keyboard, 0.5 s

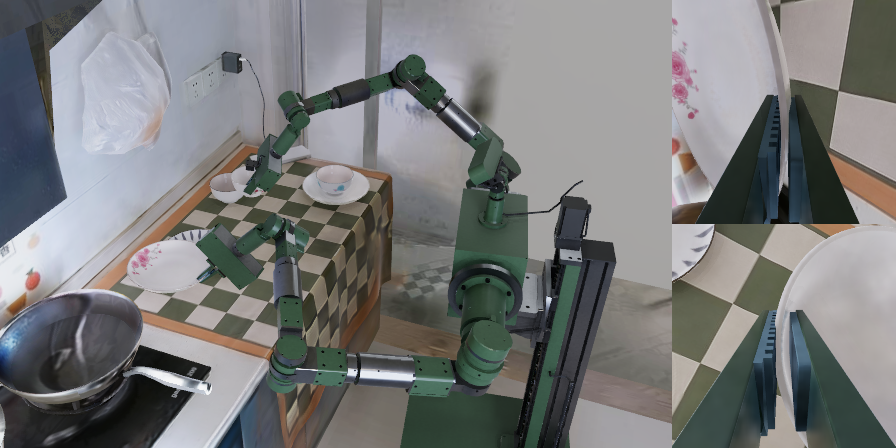R -248 1066 1739, -55 82 15, -3 -19 98, 7. L -328 1103 1382, -66 71 24, 66 70 -26, 4. Base. Head -7 39. Camera 1198, 0 56 83, 100 0 0

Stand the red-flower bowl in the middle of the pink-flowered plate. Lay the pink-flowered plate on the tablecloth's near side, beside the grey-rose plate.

R> x7 L> d104 f14 w72 e14 x4
